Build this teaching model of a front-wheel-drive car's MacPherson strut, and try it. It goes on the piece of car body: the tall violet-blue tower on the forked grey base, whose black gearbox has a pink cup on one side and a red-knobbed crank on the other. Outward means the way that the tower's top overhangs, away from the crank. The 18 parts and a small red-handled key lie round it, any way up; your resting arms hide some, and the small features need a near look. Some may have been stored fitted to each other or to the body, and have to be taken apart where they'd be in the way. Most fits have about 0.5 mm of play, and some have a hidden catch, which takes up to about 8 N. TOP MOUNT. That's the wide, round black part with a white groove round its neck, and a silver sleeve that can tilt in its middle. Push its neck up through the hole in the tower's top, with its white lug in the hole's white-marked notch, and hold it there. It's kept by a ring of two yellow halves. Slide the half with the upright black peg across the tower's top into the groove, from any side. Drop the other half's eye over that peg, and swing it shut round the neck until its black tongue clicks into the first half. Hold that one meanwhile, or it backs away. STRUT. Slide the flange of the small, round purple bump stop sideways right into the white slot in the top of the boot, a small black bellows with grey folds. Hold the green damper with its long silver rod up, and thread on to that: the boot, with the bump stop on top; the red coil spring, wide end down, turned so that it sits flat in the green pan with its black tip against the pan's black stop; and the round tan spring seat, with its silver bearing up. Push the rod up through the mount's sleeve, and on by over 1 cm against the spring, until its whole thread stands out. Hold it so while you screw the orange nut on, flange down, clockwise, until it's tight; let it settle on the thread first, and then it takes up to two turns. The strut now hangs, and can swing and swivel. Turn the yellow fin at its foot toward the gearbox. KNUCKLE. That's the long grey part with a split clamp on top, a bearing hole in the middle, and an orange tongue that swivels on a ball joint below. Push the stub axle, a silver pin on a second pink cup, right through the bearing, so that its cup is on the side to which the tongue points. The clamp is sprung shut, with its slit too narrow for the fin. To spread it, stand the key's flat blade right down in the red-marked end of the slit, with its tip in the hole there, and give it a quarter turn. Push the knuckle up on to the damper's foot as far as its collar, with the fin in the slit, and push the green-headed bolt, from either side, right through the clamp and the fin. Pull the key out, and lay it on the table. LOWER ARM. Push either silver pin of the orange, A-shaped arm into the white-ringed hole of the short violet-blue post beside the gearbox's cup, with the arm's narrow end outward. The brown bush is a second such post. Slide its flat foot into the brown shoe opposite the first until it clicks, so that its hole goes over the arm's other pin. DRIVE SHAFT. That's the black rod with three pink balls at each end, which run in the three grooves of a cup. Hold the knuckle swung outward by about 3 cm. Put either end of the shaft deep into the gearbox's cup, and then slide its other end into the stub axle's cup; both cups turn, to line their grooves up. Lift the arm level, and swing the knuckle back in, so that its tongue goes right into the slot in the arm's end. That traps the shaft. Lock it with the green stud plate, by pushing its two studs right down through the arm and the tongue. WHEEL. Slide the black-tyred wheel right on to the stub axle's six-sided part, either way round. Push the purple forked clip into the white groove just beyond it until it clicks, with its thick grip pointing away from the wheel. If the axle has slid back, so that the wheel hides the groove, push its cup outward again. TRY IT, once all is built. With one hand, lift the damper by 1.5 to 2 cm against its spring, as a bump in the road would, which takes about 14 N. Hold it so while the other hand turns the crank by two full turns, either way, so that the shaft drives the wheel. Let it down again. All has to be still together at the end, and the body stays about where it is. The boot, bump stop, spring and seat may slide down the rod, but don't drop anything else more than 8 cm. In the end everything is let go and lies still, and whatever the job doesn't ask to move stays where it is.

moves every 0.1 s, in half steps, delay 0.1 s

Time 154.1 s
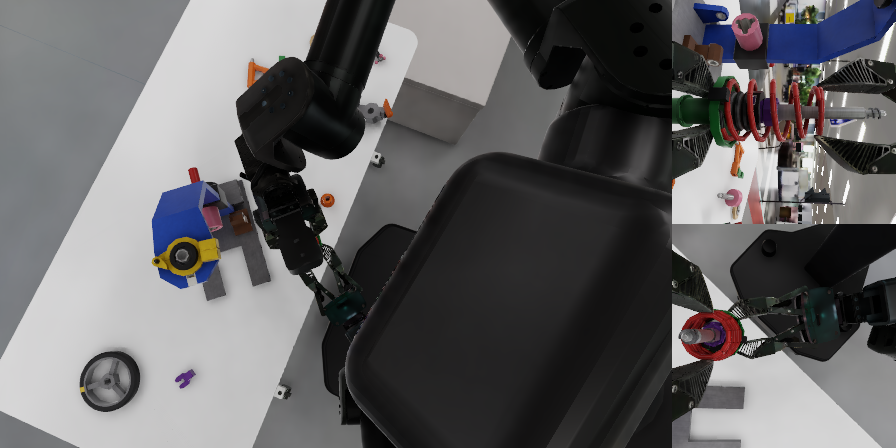C580 R483689275509597476407500464045e525598355 L484713277445499584584498555025e521656173

R502500499500510500490
R502500499500510500490
R502500499500510500490
R503500501500510500490
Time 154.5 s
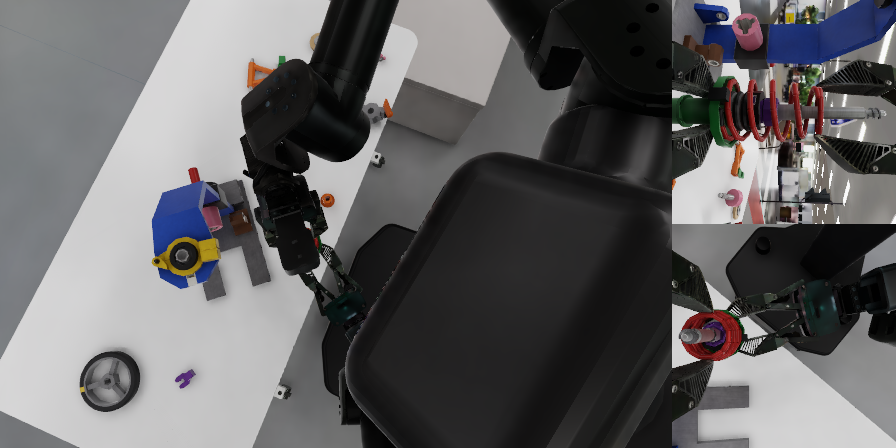C580 R483689275507597476404499471045e526599355 L484714277445499584584498555025e521656173

R503500501500510500490
R502500499499510498490
R502500499499510498490
R503500501500510500490
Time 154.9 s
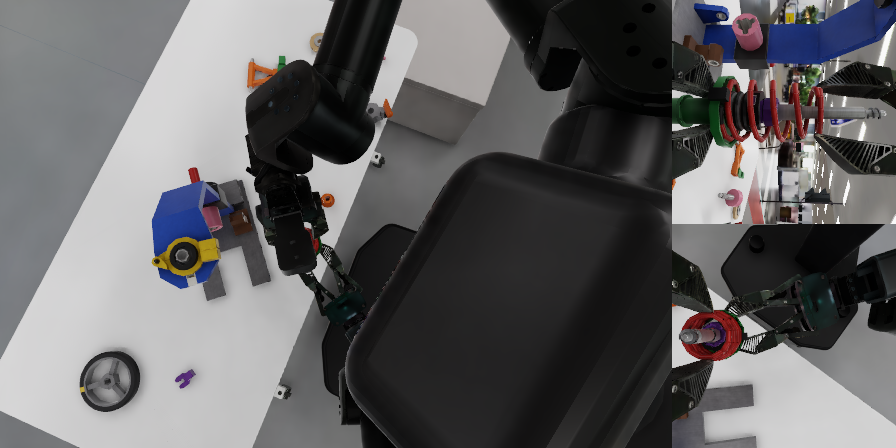C580 R483689275505597475403500477045e526600355 L484714277445499584584498555025e521656173

R503500501500508500490
R502500499500508500490
R502500499500508500490
R502498499500508500490
